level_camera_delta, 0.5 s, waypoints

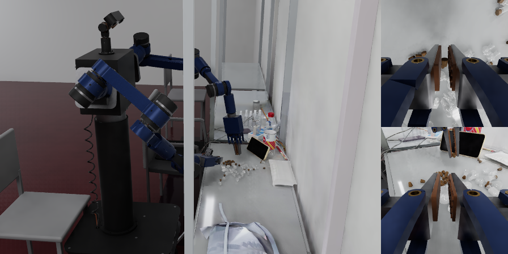R 133 791 1735, 56 31 77, 81 -1 -59, 9. L 234 798 1839, 19 98 -8, 82 -20 -54, 7. Camera 858, 0 34 94, 100 0 0

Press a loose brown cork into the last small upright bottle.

R477533481501500500497 L477491406473593458495
